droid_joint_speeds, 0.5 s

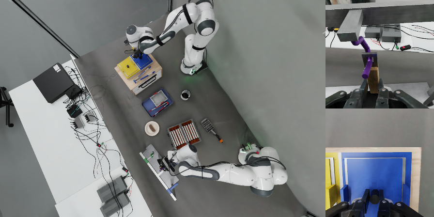R joints -20 -16 -8 -136 -4 120 60, 399 -730 269, -4 0 -100, -99 -14 4, 17. L joints -26 29 -7 -100 82 147 -104, 702 166 204, 78 11 -62, 13 -99 -1, 18. Camera 563 -58 1479, -8 -15 -99, -86 50 0

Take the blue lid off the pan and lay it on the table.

[0.00, 0.00, 0.00, 0.00, 0.00, 0.00, 0.00, 1.00, -0.01, 0.00, 0.01, 0.01, -0.01, -0.01, 0.00, 1.00]
